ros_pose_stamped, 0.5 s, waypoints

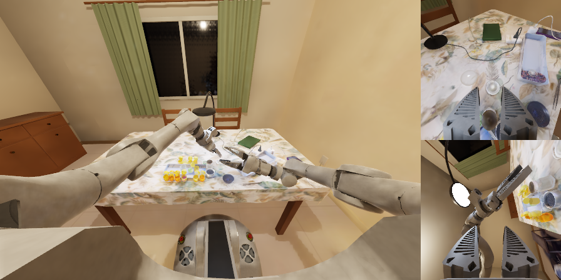R 279 -54 211, 27 93 26, -14 30 -94, 76. L 446 -23 95, 37 -40 -84, -74 -67 -1, 65. Base. Camera -235 24 594, 87 -1 -49, -2 -100 -2
right_pose: {position: {x: 0.2794, y: -0.0536, z: 0.2113}, orientation: {x: -0.589, y: 0.151, z: -0.022, w: 0.793}}
right_gripper: {position: 0.0760}
left_pose: {position: {x: 0.4465, y: -0.0233, z: 0.0946}, orientation: {x: 0.875, y: -0.391, z: 0.263, w: 0.113}}
left_gripper: {position: 0.0646}
base: {forward: 0.0000, left: 0.0000, turn_left: 0.000}

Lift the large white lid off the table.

right_pose: {position: {x: 0.2792, y: -0.0534, z: 0.2113}, orientation: {x: -0.589, y: 0.151, z: -0.022, w: 0.793}}
right_gripper: {position: 0.0776}
left_pose: {position: {x: 0.4528, y: -0.0417, z: 0.0731}, orientation: {x: 0.894, y: -0.349, z: 0.261, w: 0.102}}
left_gripper: {position: 0.0700}
base: {forward: -0.0003, left: 0.0002, turn_left: 0.000}
